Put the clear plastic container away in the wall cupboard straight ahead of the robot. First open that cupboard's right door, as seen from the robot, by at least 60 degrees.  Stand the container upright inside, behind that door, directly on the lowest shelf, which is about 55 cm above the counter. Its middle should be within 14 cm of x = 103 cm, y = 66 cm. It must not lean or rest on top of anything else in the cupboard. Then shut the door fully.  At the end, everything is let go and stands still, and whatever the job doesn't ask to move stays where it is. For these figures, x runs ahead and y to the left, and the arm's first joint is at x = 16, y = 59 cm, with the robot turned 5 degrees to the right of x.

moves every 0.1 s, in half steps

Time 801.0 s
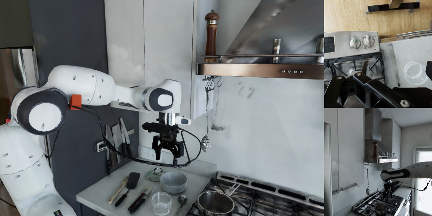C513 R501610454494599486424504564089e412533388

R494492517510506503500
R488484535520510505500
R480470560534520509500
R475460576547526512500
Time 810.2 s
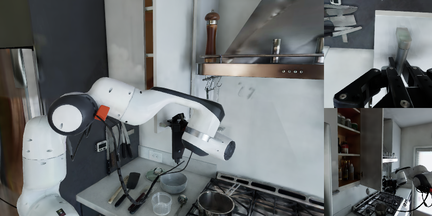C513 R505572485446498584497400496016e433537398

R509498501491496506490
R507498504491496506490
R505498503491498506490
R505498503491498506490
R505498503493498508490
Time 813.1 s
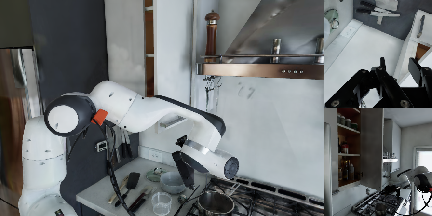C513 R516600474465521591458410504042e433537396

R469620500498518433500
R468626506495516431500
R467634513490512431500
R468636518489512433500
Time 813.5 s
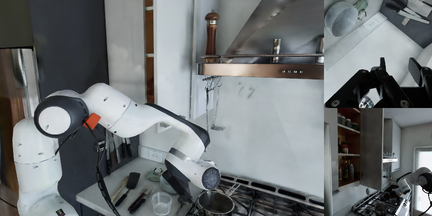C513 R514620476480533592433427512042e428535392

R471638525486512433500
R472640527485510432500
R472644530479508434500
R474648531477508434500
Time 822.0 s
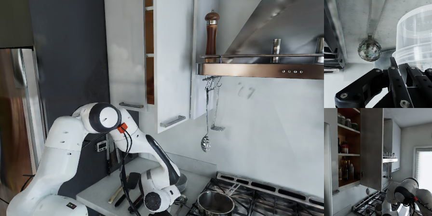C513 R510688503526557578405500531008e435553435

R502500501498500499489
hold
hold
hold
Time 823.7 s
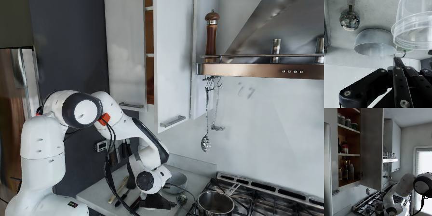C513 R493663499515559579401504515000e424537406

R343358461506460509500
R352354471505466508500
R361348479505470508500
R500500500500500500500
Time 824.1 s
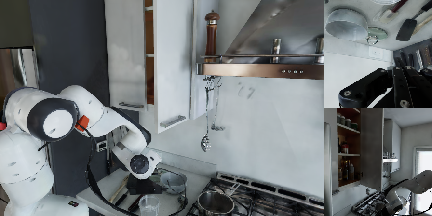C513 R475642496500558582400503498000e417534381

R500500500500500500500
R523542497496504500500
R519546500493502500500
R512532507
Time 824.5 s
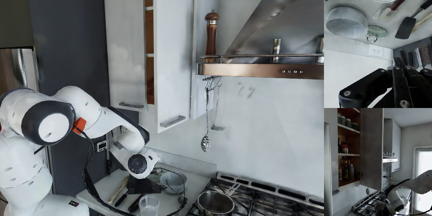C513 R475643495501558581400503499000e416534377

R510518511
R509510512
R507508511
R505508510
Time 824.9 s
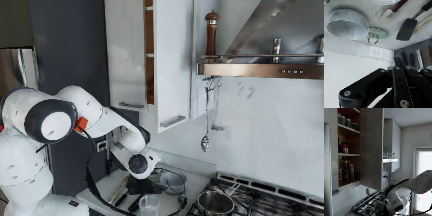C513 R476644495502559581400503500000e417534379

R504508509
R501506505
hold
hold
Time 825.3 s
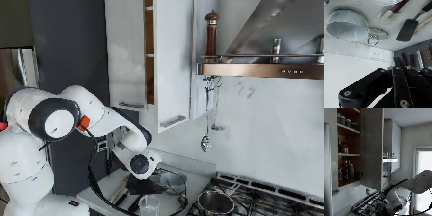C513 R477646496501559581400503499000e418534382

R498496499
R498496499
R497496498
R510520495500500500540
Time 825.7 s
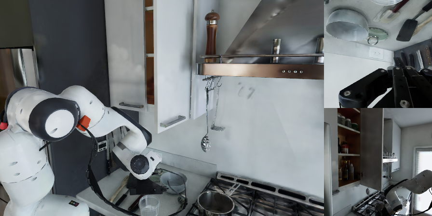C513 R477646496501559581400503499002e418534383

R523544488499502502540
R544582482499504502538
R561616476498506503530
R574636474496506502521
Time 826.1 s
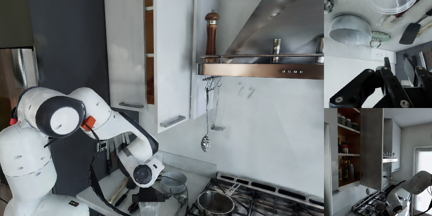C513 R481654494501557582400501501034e421534390

R581646474495508501513
R573638479493506500500
R563624484492504502500
R551604489492502502500
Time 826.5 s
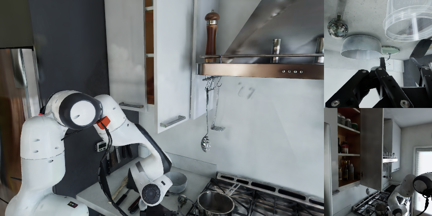C513 R490671490504557582400501504043e427538409

R542586493495502501500
R527558493
R516536496
R507518497
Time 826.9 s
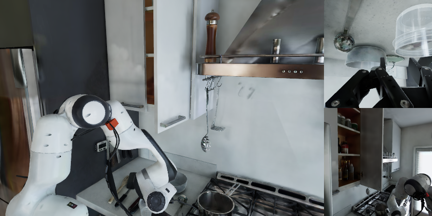C513 R495679490504559581400501505043e431542419

R502508497
R499504497
R498504496
R496504495
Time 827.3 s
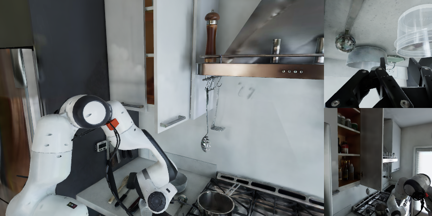C513 R495679490505559581400501505043e431542419

R496506495
R495506497
R494504499
R493502500
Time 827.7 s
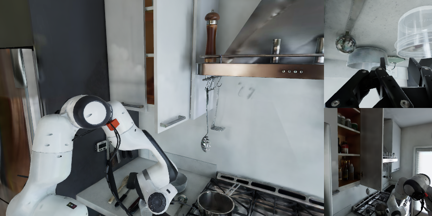C513 R495680489504559581400501505043e432543420

R493500500
R496500500
hold
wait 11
R498508520
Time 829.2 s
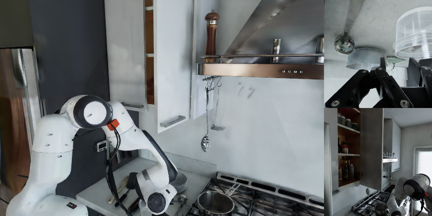C513 R495680489504559581400500505043e432543420

R494516536503502499500
R493524547
R495526539
R501534533
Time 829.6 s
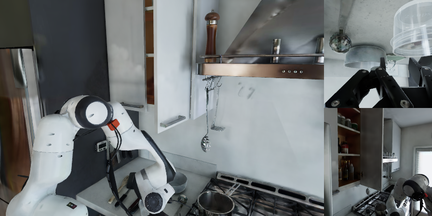C513 R493681494505557582400498507043e431544422

R506536529499496497500
R507538527
R508538526
R507536523498496496500
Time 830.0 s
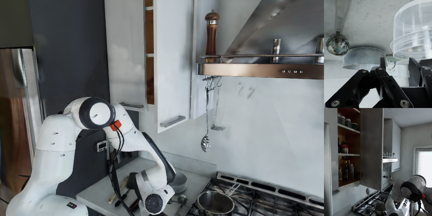C513 R493684497505557582400498507043e432546426

R507534523499496495500e497530552
R507532523499496495500e493528550
R505532522497496493500
R507528516496496495500
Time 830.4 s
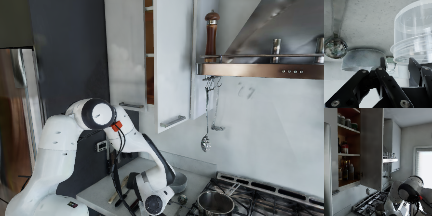C513 R492686499505556582400498508043e432548429

R507522511497496493500
R509516508497496493500
R510512506499496495500
R509512505499496495500
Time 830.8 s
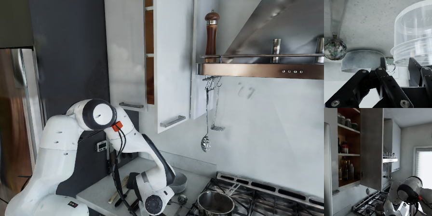C513 R493687500505557582400498507043e432549431

R509512505499496495500
R505514503
R502512504
R501508503
